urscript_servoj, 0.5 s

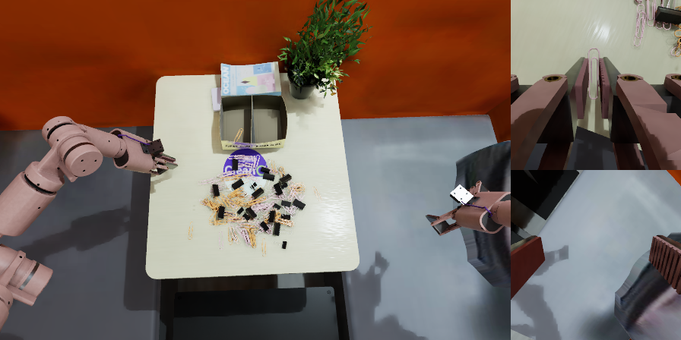R joints -73 54 121 -128 55 135 -16, 394 -438 127, 30 2 -95, 60 -78 17, 81. L joints -133 -78 120 -81 -47 84 22, 542 215 70, 15 -39 -91, -93 -37 0, 9. Camera 207 23 943, 33 -3 -94, -3 -100 2
servoj([-1.2735, 0.9480, 2.1203, -2.2317, 0.9615, 2.3480, -0.2741]) # right
rq_move(0) # right
servoj([-2.3246, -1.3652, 2.1027, -1.4092, -0.8230, 1.4606, 0.3815]) # left
rq_move(226) # left

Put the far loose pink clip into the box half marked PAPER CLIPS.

servoj([-2.3615, -1.3964, 2.0869, -1.3633, -0.7972, 1.4576, 0.3658]) # left
rq_move(231) # left
